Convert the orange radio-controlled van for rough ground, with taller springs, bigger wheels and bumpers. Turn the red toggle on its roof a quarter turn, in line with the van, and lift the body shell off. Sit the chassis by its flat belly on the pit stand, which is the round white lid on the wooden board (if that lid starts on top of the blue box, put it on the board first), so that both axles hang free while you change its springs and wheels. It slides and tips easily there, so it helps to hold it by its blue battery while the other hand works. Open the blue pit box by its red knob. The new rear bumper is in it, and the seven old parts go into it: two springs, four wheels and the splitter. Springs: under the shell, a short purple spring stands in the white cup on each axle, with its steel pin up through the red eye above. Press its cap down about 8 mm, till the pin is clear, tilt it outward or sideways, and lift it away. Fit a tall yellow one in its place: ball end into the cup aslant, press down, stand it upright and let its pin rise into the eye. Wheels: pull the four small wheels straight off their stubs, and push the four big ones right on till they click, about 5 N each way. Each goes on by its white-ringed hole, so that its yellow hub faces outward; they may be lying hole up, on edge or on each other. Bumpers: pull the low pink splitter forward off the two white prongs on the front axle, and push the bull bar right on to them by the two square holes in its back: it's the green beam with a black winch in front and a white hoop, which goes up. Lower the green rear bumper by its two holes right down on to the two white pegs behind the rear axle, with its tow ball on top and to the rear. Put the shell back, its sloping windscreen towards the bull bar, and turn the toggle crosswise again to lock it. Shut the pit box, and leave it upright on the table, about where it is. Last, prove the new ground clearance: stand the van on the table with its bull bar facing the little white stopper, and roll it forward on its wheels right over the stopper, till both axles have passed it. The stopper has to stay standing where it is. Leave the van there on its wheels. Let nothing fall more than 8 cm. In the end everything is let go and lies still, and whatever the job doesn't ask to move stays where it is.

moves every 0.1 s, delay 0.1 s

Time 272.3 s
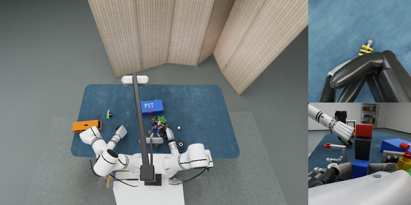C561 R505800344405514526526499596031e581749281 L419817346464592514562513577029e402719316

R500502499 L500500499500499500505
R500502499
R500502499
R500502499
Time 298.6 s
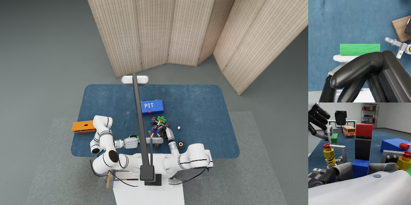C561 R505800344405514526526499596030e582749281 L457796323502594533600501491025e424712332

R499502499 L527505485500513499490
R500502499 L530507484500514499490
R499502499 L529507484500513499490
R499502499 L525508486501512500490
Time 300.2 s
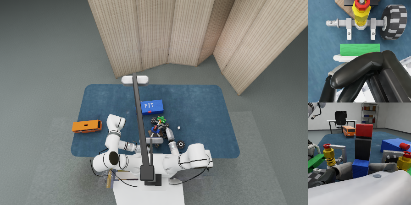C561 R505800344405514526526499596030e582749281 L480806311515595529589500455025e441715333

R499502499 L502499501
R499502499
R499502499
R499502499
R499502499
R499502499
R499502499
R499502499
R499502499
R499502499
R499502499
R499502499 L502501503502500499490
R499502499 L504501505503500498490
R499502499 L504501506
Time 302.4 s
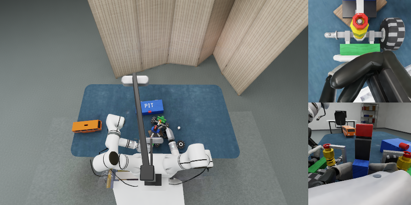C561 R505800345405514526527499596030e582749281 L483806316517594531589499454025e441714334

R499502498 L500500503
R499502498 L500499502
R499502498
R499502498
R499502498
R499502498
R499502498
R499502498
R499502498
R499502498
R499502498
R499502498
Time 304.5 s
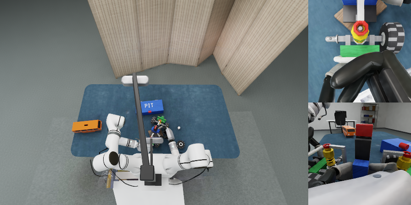C561 R505800345405514526527499596030e582749281 L484806317517593532589500454040e441713334

R499502498 L491492484
R499502498 L490490486
R499502498 L486488491498498499500
R499502498 L482485497497496498500
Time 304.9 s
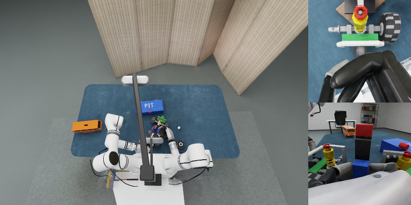C561 R505800345405514526527499596030e582749281 L480802312517593532589499454040e438713334

R499501498500497500490 L481489504494491495540
R499500498500494500490 L482494508491487492540
R499501498500488499490 L482498511491486491529
R499501499501484499490 L483498510491486490514
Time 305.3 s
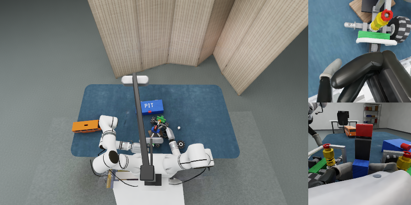C561 R505800345403514521521499598030e584747284 L473799313521595524594488468077e429715332

R499501499501483498490 L484498510490486490508
R498501499501483498490 L485498510490486491500
R499501499501482498490 L485498511491486491500
R499501499501482498490 L485499511491486491500
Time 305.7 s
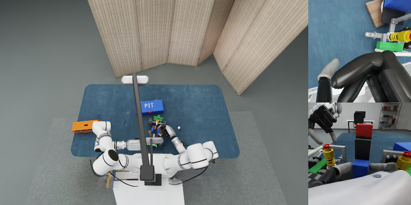C561 R505800345401514500499498600030e589742294 L467798317530594515595471490085e418720326

R500503498501486498490 L485498511491486491500
R500505498501490498490 L485498511491486490500e475509478
R500505498501495499523 L485498511491485490500e476508477
R500505497500498499523 L484498512491485491500
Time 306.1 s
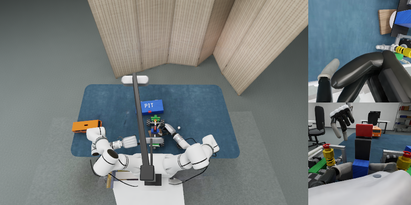C561 R505800345402515484483497599030e590737302 L461798321540591508590459514085e409725318

R500504497500499499519 L484498511491485491500
R496497497500499501506 L484498511492486491500
R496496497 L486498510491486491500
R496496497 L486498511491486491500e485503479
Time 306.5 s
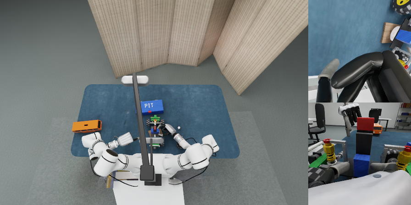C561 R506803345403517483483498598041e590737302 L454797325551586505578451539085e403728309

R511492501 L486498511491485491500e485502479
R525488504501499500500 L483499512491485492500
R526491502503498491500 L484499510490486491500
R518494496503497484500 L483500511490486492500
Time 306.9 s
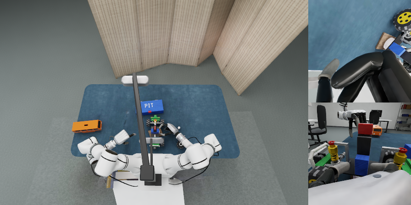C561 R512800346404519482481497598041e594733303 L448796328562579504561449560085e398730302

R511494494502498483500 L484500511490485492500
R509496495502498483500 L484499510490485491500
R507496494502498484500 L485499509490486491500e491497487
R507496494502498483500 L484499510491486492500e490495489
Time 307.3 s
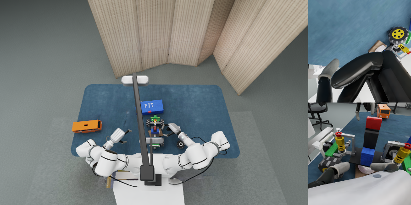C561 R517799343413545480476497597041e601723304 L442796332571570506540453578085e396730298

R507496494502498483500 L484499510490485491500
R507496494502498483500 L484499510490485491500
R506497494502498484500 L484499510490486491500
R506496494502498484500 L484499510489486491500
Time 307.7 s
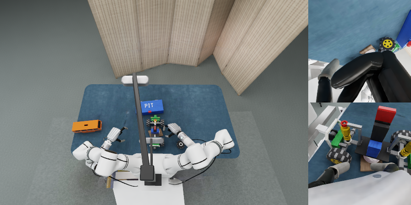C561 R520799341430568480471498596041e604717305 L436796336578562512517461590085e393728294

R507497494503498484500 L484499510489485492500
R507497493504498484500 L485499510490485491500
R508499493504497484500 L486499511490486491500
R507499492504497485500 L485499510490486491500
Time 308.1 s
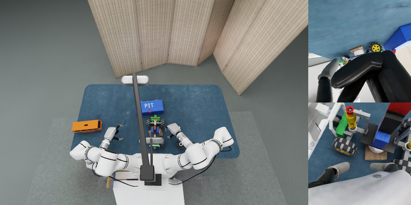C561 R525799339451586483467500594041e603716308 L429795340582554520493475596085e390724294

R509500493505496484500 L485498511490486491500
R509500492506496485500 L485498510490486491500
R511501493507495486500 L486498511490486491500
R512502493507494486500 L486499510489486491500
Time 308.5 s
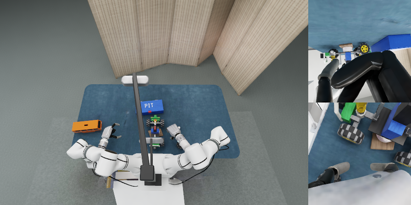C561 R530799337475596489461500592041e600720310 L423795344584546530471491595085e388719296

R514502494508493487500 L492499507494492494500
R515503494509492488500 L498499503
R518505494510491487500
R518505494511490488500
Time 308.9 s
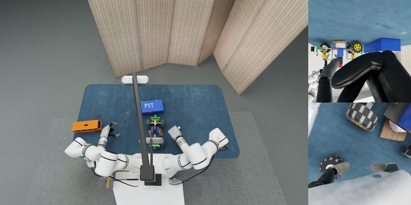C561 R537800335496600501450497587041e599723308 L420794346583543535461500592085e387716297

R517505494511490489500
R517505494511490489500
R514505492510490489500
R512506491510490488500
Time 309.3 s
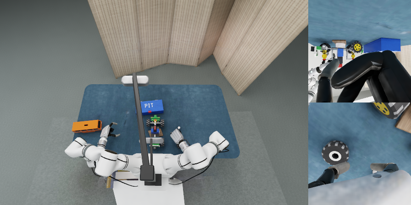C561 R545803333512598517437494578041e599726304 L420794346583543535461500592085e387716297

R508506489511490489500
R506506487511489490500
R505506486511489489500
R505506487511490489500
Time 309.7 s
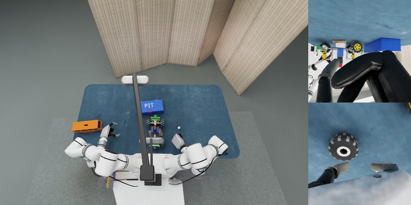C561 R549805329522592533427494568041e599730300 L420794346583543535461500592085e387716297

R503506488510491491540
R503505490509492492540
R502504491507494494525
R501502495504496497509
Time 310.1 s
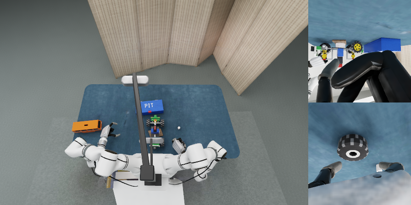C561 R552808324530580551417496555078e597735293 L420794346583543535461500592085e387716297

R500501496503497497505
R501501495504496496500
R501503493505495495500
R502503494506495495500
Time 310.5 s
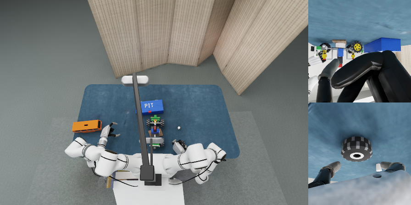C561 R553808322532575557414498550082e596737290 L420794346583543535461500592085e387716297

R501502495504497497500
R499500497
R498500499
hold
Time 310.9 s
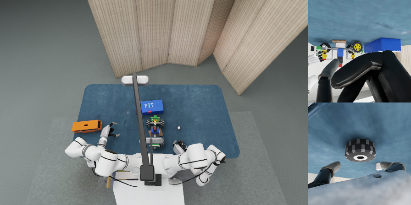C561 R554809321533571562412500547082e596738288 L420794346583543535461500592085e387716297

hold
hold
R499506500
R499510500
R500511500
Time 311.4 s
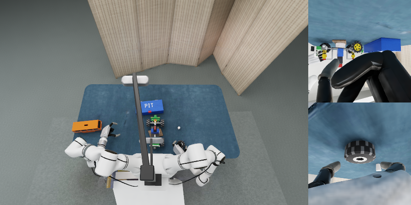C561 R554811321533571562412499547082e595739287 L420794346583543535461500592085e387716297

R500509500
R500508500
R499508500
R499508500
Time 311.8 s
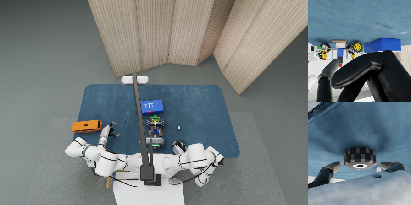C561 R554814321533571562412499547082e594740286 L420794346583543535461500592085e387716297

R500508500
R500505500
R500502501500500500460
R500501501500500500460
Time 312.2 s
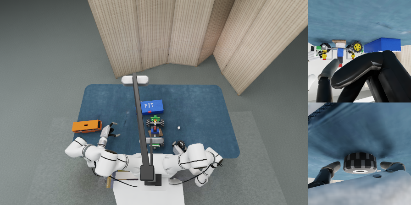C561 R554816320533571562412499547074e592742284 L420794346583543535461500592085e387716297

R500501500500500500460
R500501500500500500460
R500501500500500500460
R500500500499500500460
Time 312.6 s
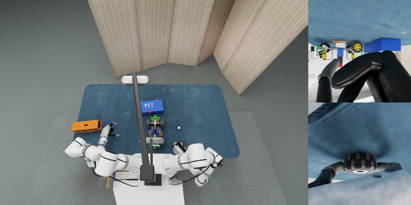C561 R554816321533571562412499547067e592742284 L420794346583543535461500592085e387716297

hold
hold
hold
hold
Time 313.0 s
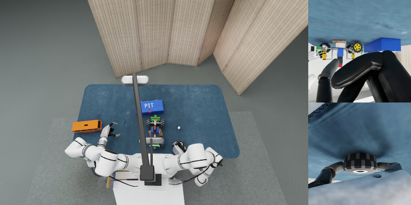C561 R553816321532572562412499547067e592742285 L420794346583543535461500592085e387716297

R499490501
R498479503500500501490
R491476514497500507490
R486479524495499512490
R487483524496499511490
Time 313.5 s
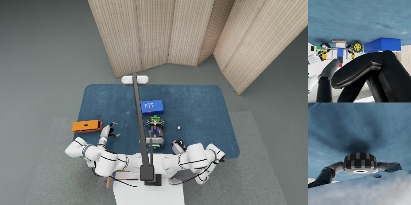C561 R551810324527576559411496546067e595737291 L420794346583543535461500592085e387716297

R487484524496500510490
R484484526494500512490
R487485523496499510490
R487485523496499510490
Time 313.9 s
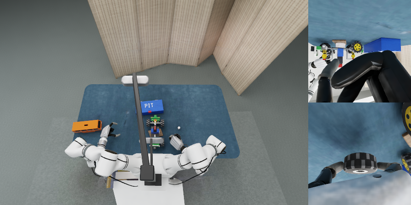C561 R544804333514584553413485546067e596731303 L420794346583543535461500592085e387716297

R484485526494499513490
R487485525496500510490
R486485523496500509490
R481484524493500512490
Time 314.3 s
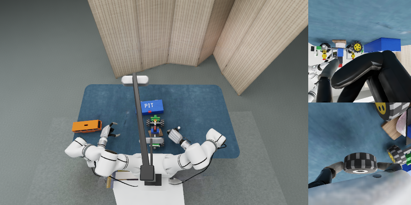C561 R538799342500589546415476547067e596724311 L420794346583543535461500592085e387716297

R483484524495500510490
R482484521495501508490
R477483520493503509490
R475482521493503509490
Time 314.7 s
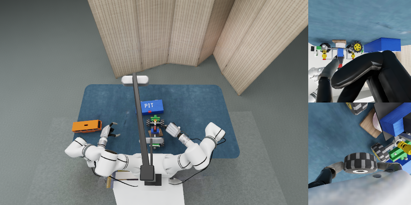C561 R530794350487592536420469551067e593718319 L420794346583543535461500592085e387716297

R474483518492503507490
R472482516491504506490
R470482514490505506490
R482489509494503504490
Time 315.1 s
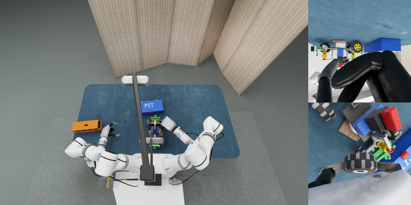C561 R519787357480595525426469559067e589711326 L420794346583543535461500592085e387716297

R480488507494503503490
R473486508491505503490
R465481510490506504490
R480490506494504502490
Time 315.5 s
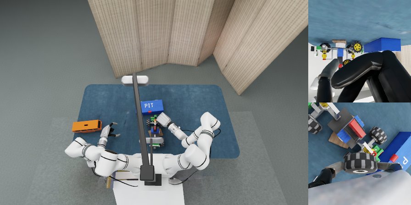C561 R509782361477596515431473567067e584707330 L420794346583543535461500592085e387716297

R480490505494503502490
R473490507490505503490
R466485508490505504490
R466492505489506505490
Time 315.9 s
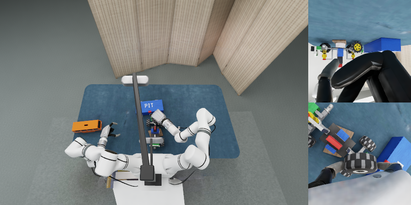C561 R499779363475597505436479574067e576703335 L420794346583543535461500592085e387716297

R464498503489506506490
R469501501490505505490
R471508497491505506490
R470514496491505508490
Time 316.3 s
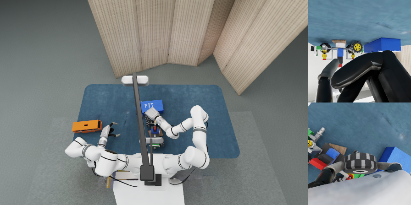C561 R486778364468594493444486581067e567702338 L420794346583543535461500592085e387716297

R472516493491504508490
R474518493492504508490
R474523491492504508490
R474526490492504508490
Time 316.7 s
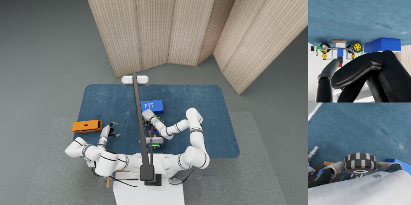C561 R475785362456589484450491586067e561710338 L420794346583543535461500592085e387716297

R483515493496502505490
R484515493496502505490
R479520493494504508490
R475526489493504508490
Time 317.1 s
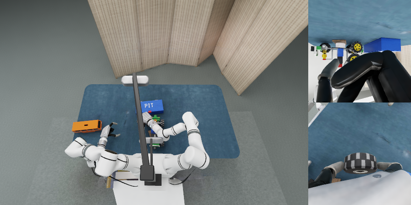C561 R467793359448583479455494589067e557719335 L420794346583543535461500592085e387716297

R483516492496502505490
R484515493496502505490
R483517495495503506490
R483518492495502505490e484511492
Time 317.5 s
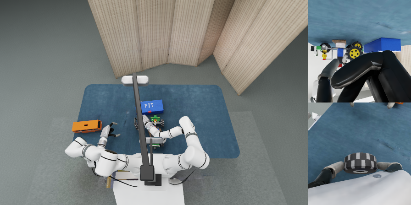C561 R459801356440576476460497591067e552727330 L420794346583543535461500592085e387716297

R486514494496502504490e484506495
R490512496498501503490
R493507496
R497506497
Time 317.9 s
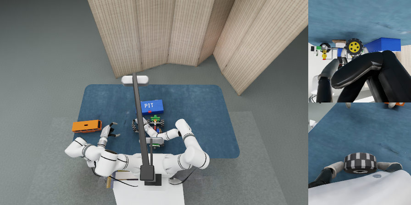C561 R454806354435571473462500593067e547730327 L420794346583543535461500592086e387716297

R498507499e491499500
R499508499e490498500
R499508499500500500490
R499507499
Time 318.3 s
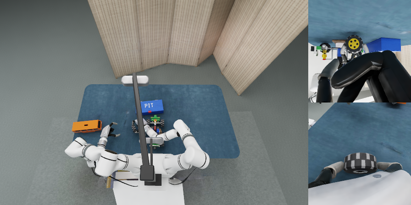C561 R454809354434570473462500593067e545731327 L420794346583543535461500592086e387716297

R498506499
R499506499
R500503499e493498501
Re494496502
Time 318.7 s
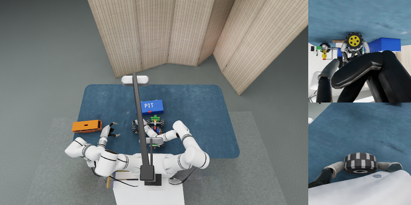C561 R453812354434570473463501593067e544732326 L420794346583543535461500592086e387716297

R500501499500500499527
R500501499500500500527
R500501499500500500521
R500500499500500500506
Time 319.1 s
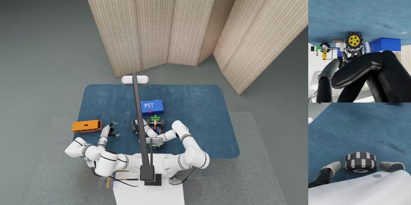C561 R454812354434570473462501593080e543731326 L420794346583543535461500592086e387716297

hold
hold
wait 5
R500489500
R500478500
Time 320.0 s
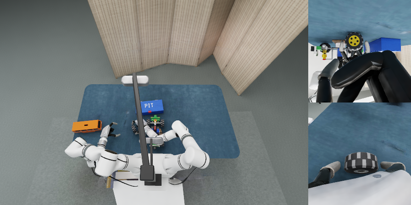C561 R454812354434570473462501593082e543731326 L420794346583543535461500592086e387716297

R500474504 L514502503
R502477504 L529505506
R502481503 L534503507
R510478505500500506465e515486510 L530503507
